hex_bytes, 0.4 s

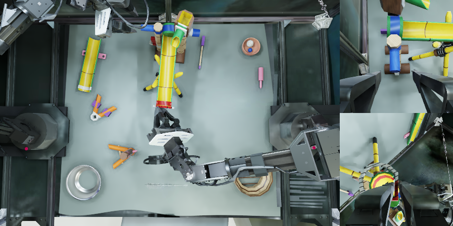R -29 686 61, -43 45 79, -71 -70 2, 5. L -103 636 314, 66 75 -5, -12 4 -99, 42. Camera 854, 0 100 7, 100 0 0

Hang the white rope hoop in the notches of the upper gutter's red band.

7AD80984480980281EFFF80080080080080080050A
